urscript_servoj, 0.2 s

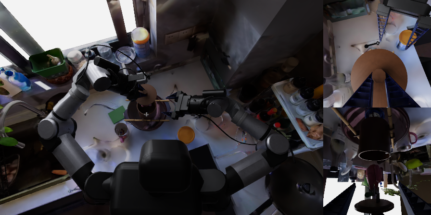R joints -70 -81 57 -115 -126 37 48, 391 -42 301, 20 76 -62, -97 25 -1, 81. L joints -87 65 -44 -89 114 80 121, 426 62 377, 10 -63 -77, -99 -14 -1, 22. Camera 31 -7 1263, 34 -1 -94, 0 -100 2
servoj([-1.2262, -1.4192, 1.0026, -1.9992, -2.1904, 0.6478, 0.8330]) # right
rq_move(56) # right
servoj([-1.5241, 1.1424, -0.7666, -1.5607, 1.9897, 1.4003, 2.1055]) # left
rq_move(201) # left

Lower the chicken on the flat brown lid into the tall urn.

rq_move(54) # right
servoj([-1.5328, 1.0654, -0.7630, -1.4004, 2.0316, 1.4998, 2.3157]) # left
rq_move(255) # left
